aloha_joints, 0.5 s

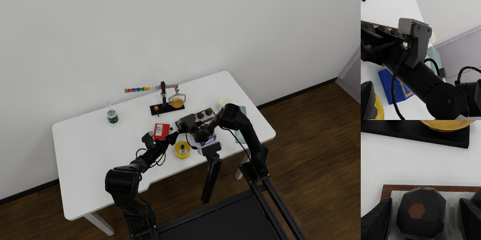R joints 44 124 -49 51 -46 -19, 405 -98 31, 85 3 -53, 4 -100 1, 50. L joints -27 84 -22 38 -49 -79, 256 44 193, 50 -83 -25, -31 -44 84, 81. Camera -316 243 1181, 53 -23 -81, -40 -92 0
[-0.477, 1.464, -0.392, 0.671, -0.847, -1.382, 0.84, 0.762, 2.172, -0.861, 0.883, -0.797, -0.340, 0.52]

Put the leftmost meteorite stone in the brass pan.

[-0.477, 1.464, -0.392, 0.671, -0.847, -1.382, 0.85, 0.758, 2.173, -0.866, 0.860, -0.788, -0.324, 0.23]
